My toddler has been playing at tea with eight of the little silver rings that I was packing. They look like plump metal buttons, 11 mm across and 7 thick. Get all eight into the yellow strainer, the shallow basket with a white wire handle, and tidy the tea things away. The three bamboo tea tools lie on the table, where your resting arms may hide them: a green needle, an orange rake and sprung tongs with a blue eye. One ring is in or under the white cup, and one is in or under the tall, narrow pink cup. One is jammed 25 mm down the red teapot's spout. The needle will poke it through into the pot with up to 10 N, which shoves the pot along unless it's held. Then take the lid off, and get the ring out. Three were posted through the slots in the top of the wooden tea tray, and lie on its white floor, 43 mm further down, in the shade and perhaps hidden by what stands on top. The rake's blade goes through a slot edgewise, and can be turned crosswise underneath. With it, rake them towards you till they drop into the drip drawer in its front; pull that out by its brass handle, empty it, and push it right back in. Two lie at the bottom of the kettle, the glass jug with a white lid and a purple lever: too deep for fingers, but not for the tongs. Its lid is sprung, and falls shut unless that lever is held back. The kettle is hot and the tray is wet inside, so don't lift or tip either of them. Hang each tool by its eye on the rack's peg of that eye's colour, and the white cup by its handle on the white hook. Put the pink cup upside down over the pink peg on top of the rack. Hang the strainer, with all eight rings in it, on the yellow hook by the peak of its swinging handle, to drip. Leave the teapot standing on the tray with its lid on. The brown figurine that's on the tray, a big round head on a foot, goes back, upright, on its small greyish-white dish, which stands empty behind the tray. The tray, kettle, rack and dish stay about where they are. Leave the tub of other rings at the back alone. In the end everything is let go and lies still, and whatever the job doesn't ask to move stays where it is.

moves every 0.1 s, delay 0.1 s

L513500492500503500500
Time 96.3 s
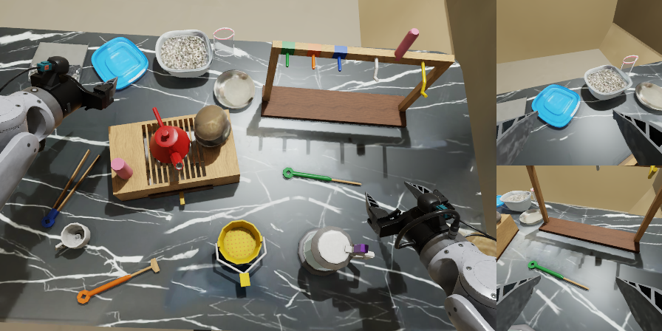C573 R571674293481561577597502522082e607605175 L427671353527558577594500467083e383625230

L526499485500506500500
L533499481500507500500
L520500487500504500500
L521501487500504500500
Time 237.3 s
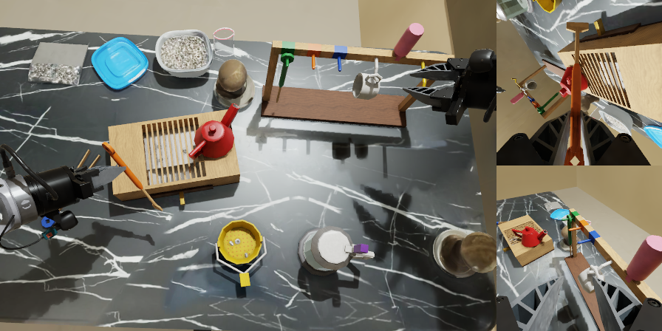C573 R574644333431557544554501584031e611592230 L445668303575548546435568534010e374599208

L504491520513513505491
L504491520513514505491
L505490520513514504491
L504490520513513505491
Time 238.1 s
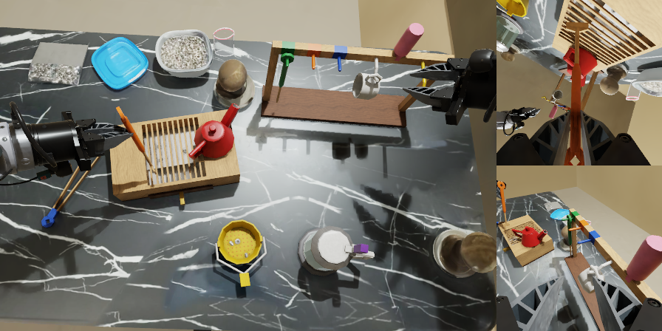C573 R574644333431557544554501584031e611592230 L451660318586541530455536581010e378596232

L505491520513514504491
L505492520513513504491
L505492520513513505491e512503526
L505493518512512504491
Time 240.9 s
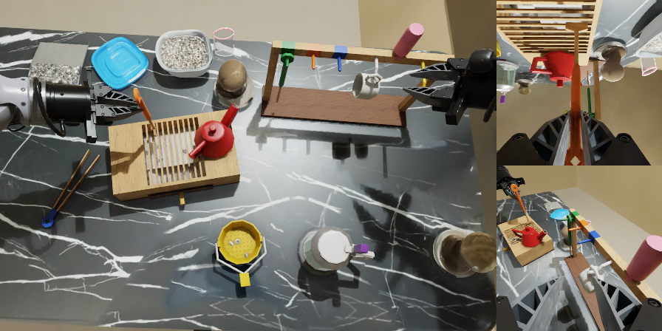C573 R574644333431557544554501584031e611592230 L454664331590542515484500599010e388599253

L499506499
L500507498
L500507499
L500508499
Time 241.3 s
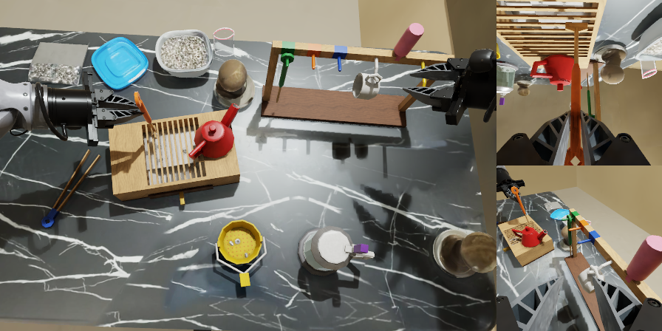C573 R574644333431557544554501584031e611592230 L454666331589542516483499599010e388600253

L499508499
L499507499
L500506500
L500507500
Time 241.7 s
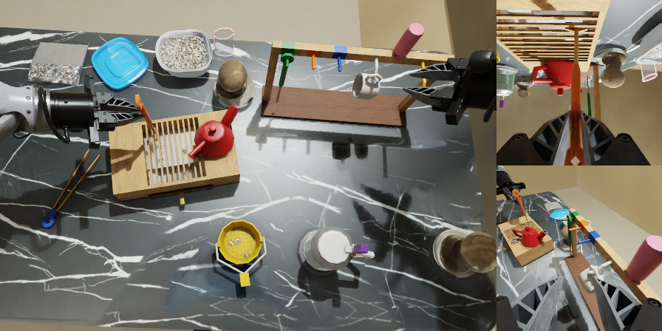C573 R574644333431557544554501584031e611592230 L453669330589542516483499598010e389601254

L500507500
L500507499
L500507499
L500506500
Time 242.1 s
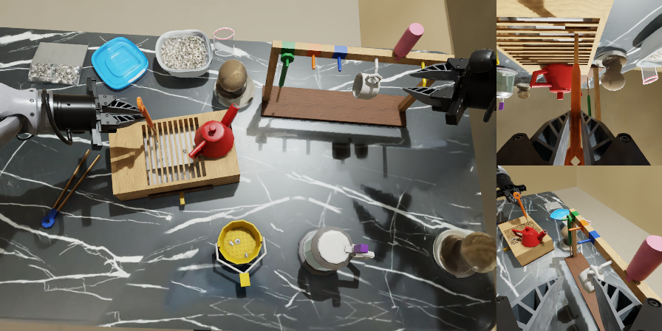C573 R574644333431557544554501584031e611592230 L454671330589542516483499599010e390602254

L500504500
hold
hold
hold
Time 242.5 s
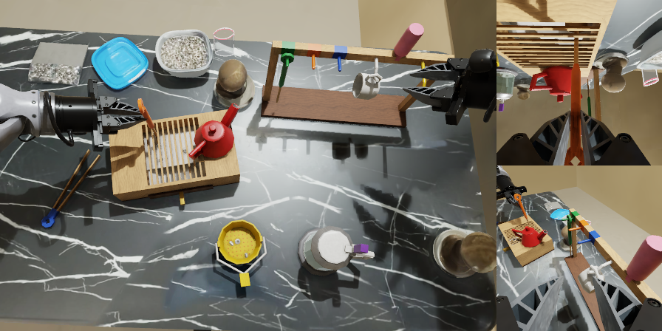C573 R574644333431557544554501584031e611592230 L454673330589542516483499599010e390603255

hold
L500500500500492500491
L500500501500483500491
L500499496499481499491
L501498495499482499491
L501498496500482499491
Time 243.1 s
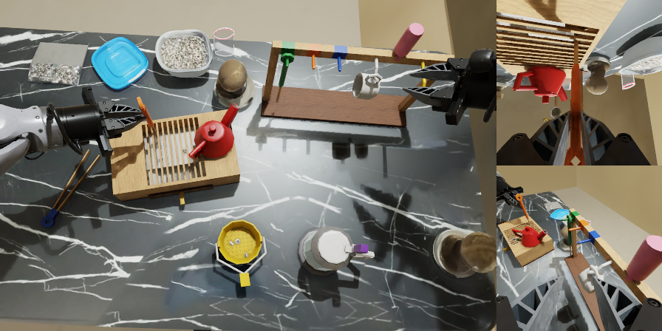C573 R574644333431557544554501584031e611592230 L453673332584542534463499593010e385601248

L502498497500482499491
L502499496499482499491
L502499496499482499491
L502499496499482499492
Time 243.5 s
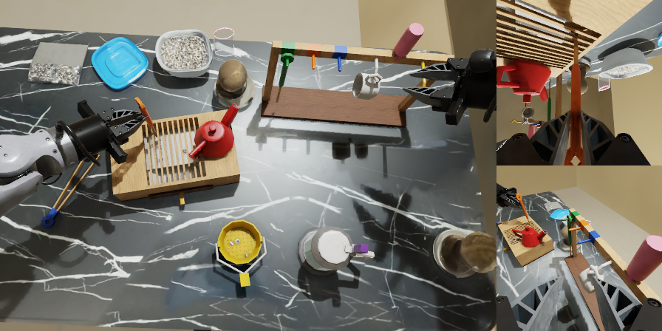C573 R574644333431557544554501584031e611592230 L453673332569542559436499577010e380600238

L502501495499482499492
L502501495499482500492
L502501495499482500492
L502502496499482499491
